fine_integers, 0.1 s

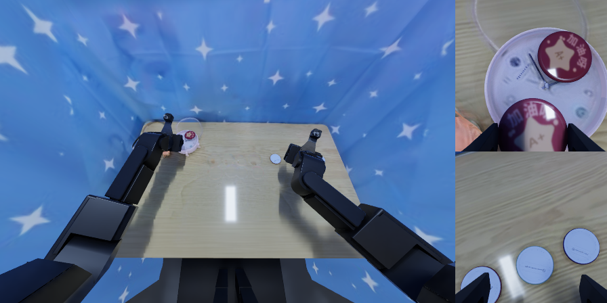R 501 -266 107, 64 -30 -71, -42 -91 0, 62. L 575 243 83, 57 -10 -82, -17 -98 0, 48. Base. Camera 218 27 613, 50 -1 -87, -1 -100 1
50058,-26594,10658,26953,-5918,11177,6173,57532,24321,8340,29324,-2572,9270,4793,0,0,0

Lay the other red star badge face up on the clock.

50052,-26581,10641,26973,-5915,11160,6273,57653,24326,8432,29279,-2526,9370,348,-20,3,-2
